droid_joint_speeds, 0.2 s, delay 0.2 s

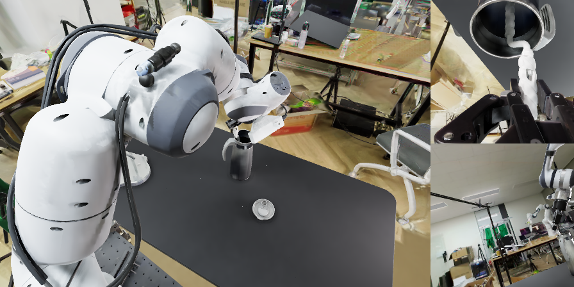R joints -16 26 19 -110 42 143 -105, 677 99 284, 24 52 -82, -94 33 -7, 22. Camera 41 -272 901, 58 42 -70, 59 -81 0

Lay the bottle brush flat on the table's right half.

[-0.35, -0.14, 0.02, 0.16, 0.28, -0.68, -0.08, 1.00]
